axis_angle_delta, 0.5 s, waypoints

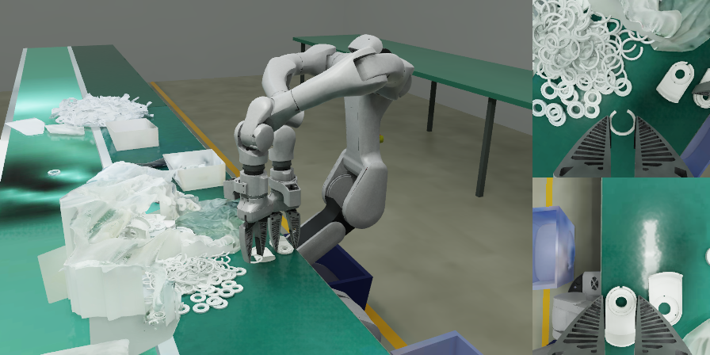R 371 233 20, -1 11 -99, 100 0 -1, 52. L 515 359 77, 0 0 -100, -87 -50 -1, 41. Camera 968 1682 810, -33 -88 -34, -94 35 0

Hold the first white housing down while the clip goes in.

right position: 0.0 -2.2 1.3; rotation: 1.00 0.00 -0.01 14.7; gripper: 6.1
left position: 0.0 0.0 0.0; gripper: 2.9
